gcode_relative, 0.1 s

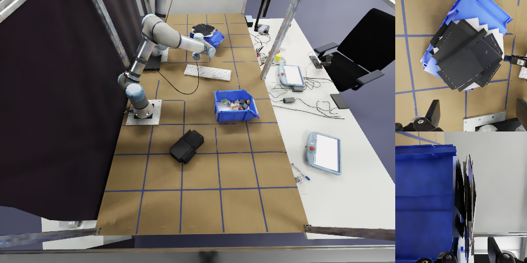R 474 372 169, 17 98 -5, 1 5 100, 36. L 498 598 420, -9 -27 -96, 4 -96 27, 87. Camera 421 -1131 1018, 0 49 -87, 100 -1 -1

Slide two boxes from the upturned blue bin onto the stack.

T1 G91 G1 X-2.8 Y1.9 Z1.2 A0.2 B0.1 C-0.2 S36.0
